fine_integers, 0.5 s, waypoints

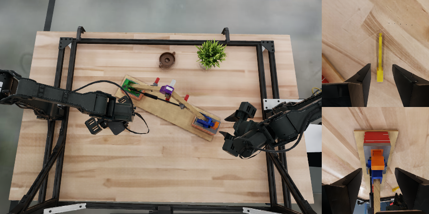R -57 -223 129, 22 45 -87, -90 43 0, 49. L -20 211 52, 1 0 -100, -59 81 0, 30. Camera -170 12 913, 23 1 -97, 2 -100 0
-5703,-22311,12876,-14326,22555,3795,4853,-2029,21101,5188,-9779,29784,16,3047

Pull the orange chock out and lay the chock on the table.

-4937,-20613,9961,-14450,22483,3831,4858,-2000,21129,5162,-9792,29775,26,3086
